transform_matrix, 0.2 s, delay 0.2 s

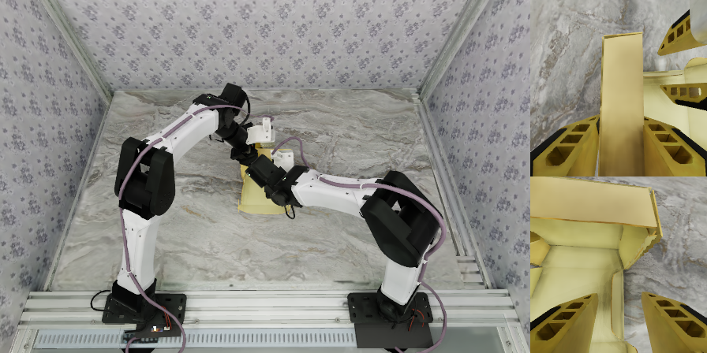R 327 -53 59, 58 -9 -81, -1 -99 10, 49. L 406 20 91, -2 -56 -83, -100 4 0, 36. Camera -112 -3 855, 50 1 -86, 0 -100 -1
right matrix: 0.813 -0.005 0.583 0.327 0.055 -0.995 -0.086 -0.053 0.580 0.102 -0.808 0.059; gripper: 0.049
left matrix: -0.028 -0.999 -0.024 0.406 -0.829 0.036 -0.558 0.020 0.558 0.004 -0.830 0.091; gripper: 0.036

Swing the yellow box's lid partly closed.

right matrix: 0.828 -0.004 0.561 0.325 0.064 -0.993 -0.102 -0.058 0.558 0.121 -0.821 0.038; gripper: 0.048
left matrix: -0.026 -0.999 -0.024 0.406 -0.829 0.035 -0.558 0.020 0.558 0.005 -0.830 0.091; gripper: 0.032
